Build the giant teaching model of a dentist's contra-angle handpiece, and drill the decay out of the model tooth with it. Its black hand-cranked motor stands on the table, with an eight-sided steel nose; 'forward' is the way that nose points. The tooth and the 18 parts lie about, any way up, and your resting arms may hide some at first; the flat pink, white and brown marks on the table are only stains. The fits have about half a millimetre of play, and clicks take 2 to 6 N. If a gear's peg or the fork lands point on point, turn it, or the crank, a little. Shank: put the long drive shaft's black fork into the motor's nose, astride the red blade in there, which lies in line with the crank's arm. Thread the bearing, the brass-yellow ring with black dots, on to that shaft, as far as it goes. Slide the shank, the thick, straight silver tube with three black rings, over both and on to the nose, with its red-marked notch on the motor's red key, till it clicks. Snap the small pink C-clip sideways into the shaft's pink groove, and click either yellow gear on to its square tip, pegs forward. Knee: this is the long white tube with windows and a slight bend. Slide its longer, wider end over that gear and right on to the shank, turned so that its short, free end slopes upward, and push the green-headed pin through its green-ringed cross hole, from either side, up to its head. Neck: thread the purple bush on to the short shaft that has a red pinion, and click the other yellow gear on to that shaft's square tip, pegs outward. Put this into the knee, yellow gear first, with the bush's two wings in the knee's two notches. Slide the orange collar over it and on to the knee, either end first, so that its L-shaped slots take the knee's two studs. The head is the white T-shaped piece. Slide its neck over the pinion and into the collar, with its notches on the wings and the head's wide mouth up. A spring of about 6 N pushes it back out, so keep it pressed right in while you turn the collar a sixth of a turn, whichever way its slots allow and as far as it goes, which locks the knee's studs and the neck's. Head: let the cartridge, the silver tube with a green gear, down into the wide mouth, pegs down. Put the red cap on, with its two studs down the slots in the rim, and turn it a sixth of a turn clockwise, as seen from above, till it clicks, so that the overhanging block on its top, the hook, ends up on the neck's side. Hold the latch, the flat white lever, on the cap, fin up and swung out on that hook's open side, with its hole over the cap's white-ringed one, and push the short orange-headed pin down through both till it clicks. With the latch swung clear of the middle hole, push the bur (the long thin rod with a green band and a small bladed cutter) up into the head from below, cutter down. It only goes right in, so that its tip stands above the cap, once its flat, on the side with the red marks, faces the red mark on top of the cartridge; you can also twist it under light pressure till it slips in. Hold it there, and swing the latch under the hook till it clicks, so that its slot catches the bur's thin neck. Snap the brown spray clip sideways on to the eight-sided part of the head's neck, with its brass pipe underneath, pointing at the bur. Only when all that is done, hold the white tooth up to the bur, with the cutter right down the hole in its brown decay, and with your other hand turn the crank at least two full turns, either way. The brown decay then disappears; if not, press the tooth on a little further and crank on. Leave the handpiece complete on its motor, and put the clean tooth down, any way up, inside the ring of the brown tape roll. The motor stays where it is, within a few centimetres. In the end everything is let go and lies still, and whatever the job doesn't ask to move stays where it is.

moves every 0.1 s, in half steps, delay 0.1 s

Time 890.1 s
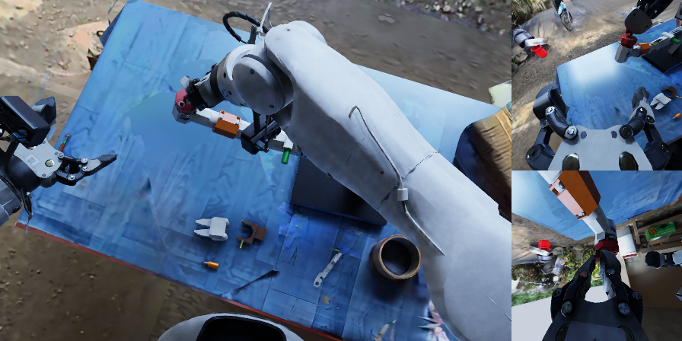C572 R475655339448580532431484430007e554594255 L433654324558531575575513436120e355606215

R496510499
R498504499
R498504499
R498504499
R498504499
R498504499
R498504499
R498504499
R498502499
R498502499
R498504499
R498504499
R498504499
R498504499
R498504499
R498502499
R498502499
R498504499
R498504499
R498504499
R498502499
R498502499
R498504499
R498504499
R498504499
R499504496496516501495
R501504496490532503495
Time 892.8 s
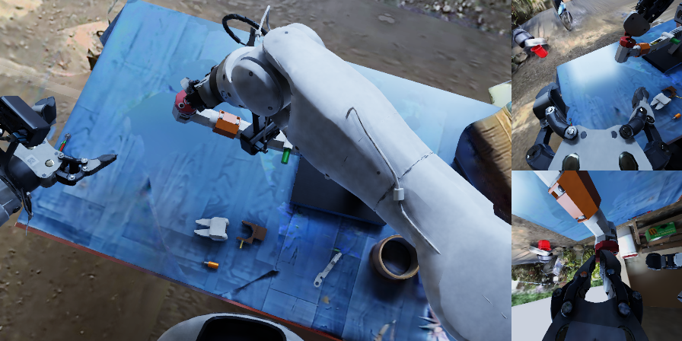C572 R475656339450580534428483433007e554594255 L433654324558531575575513436120e355606215

R499504490488536503495
R499504490488536503495
R499504490488536503495
R497504490488536503495
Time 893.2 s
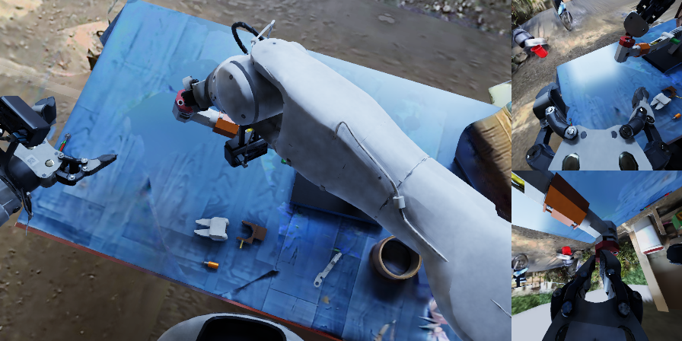C572 R476657338458582540412476458007e554593255 L433654324558531575575513436120e355606215

R497504488488536503495
R497504488488536503495
R495504489488534503495
R495504489488536503495
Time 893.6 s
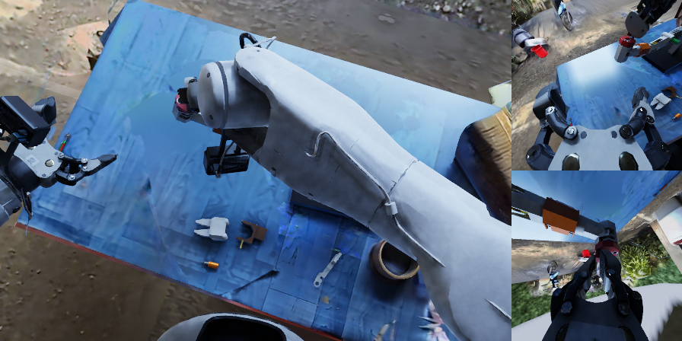C572 R477657337468584544405472485007e553593255 L433654324558531575575513436120e355606215

R493504490487536504495
R493504490487536506495
R493502491489536505495
R492502492489536505495
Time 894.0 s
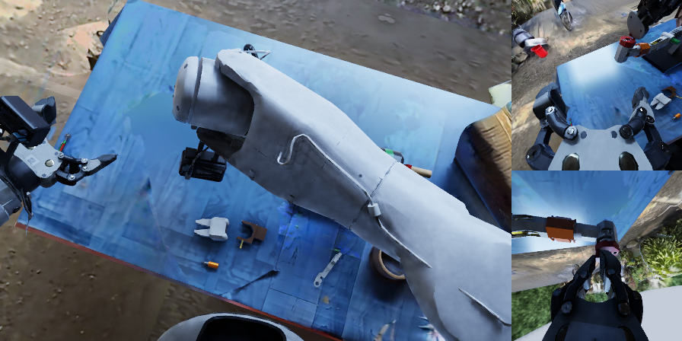C572 R477657336478587544406469514007e548593255 L433654324558531575575513436120e355606215

R492502492487536506495e452460491
R492502492488534503495
R495500495496520499495
R500500500500500500494
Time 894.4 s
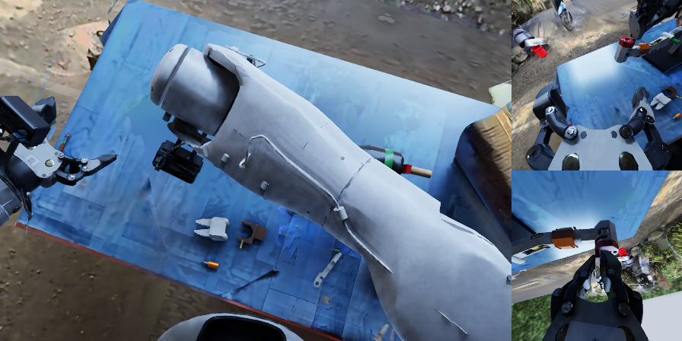C572 R477657335486590542413469538008e542589254 L433654324558531575575513436120e355606215

R500500500500500500494
hold
hold
hold
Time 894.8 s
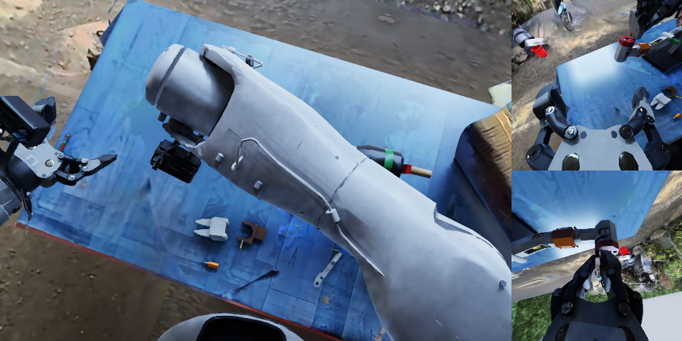C572 R477657335486589542413469538008e541588254 L433654324558531575575513436120e355606215

hold
R498502499500500500516
R498502499500500500516
R498500499500500500513
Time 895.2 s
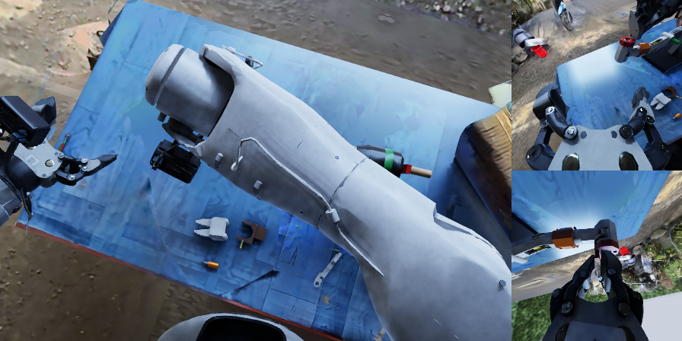C572 R476657335486590542413469538020e541588254 L433654324558531575575513436120e355606215

hold
hold
R502498501
R502498501
hold
